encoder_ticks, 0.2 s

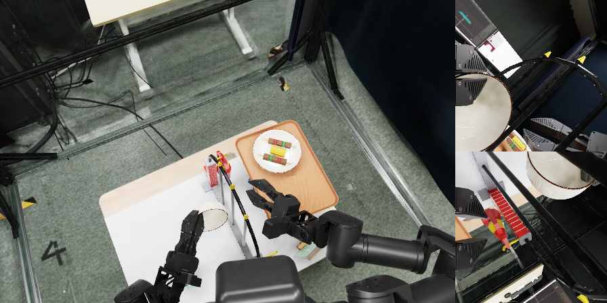R joints -25 -68 60 -145 -9 39 -6, 421 -62 242, 71 55 -44, 66 -28 70, 29. L joints 27 63 -32 -133 -18 4 43, 346 122 262, 92 -37 12, -19 -69 -70, 8. Camera 17 39 1359, 44 -3 -90, -11 -99 -2
1766,1278,2729,401,1947,2491,1983,29,2358,2760,1688,536,1849,2089,2532,8

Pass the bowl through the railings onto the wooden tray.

1844,1285,2720,381,1915,2452,1839,28,2356,2729,1686,542,1774,2098,2599,0
